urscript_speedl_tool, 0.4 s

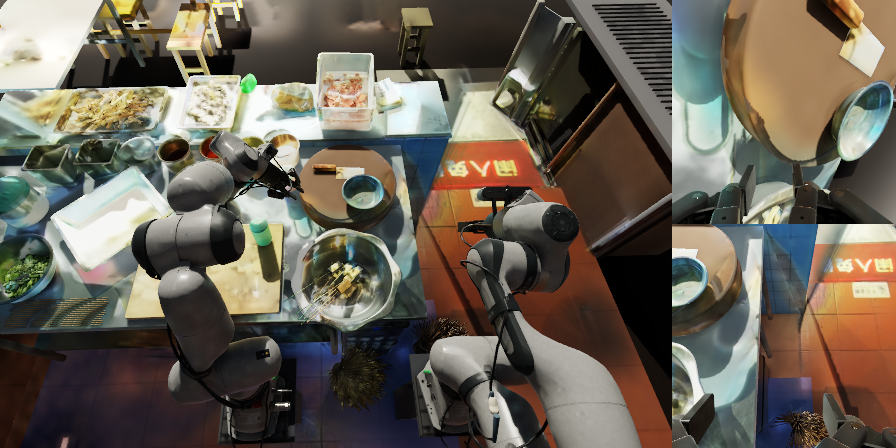R 396 858 482, -2 88 48, 100 2 1, 89. L -146 1059 739, 63 78 -3, 73 -58 36, 35. Camera 1249, 0 87 50, 100 0 0

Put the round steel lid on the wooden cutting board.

speedl(in_tool([0.000, 0.000, 0.000, 0.00, 0.00, 0.00]), a=5) # right
rq_move(0) # right
speedl(in_tool([0.014, 0.102, 0.104, -0.05, 0.09, 0.32]), a=5) # left
rq_move(152) # left
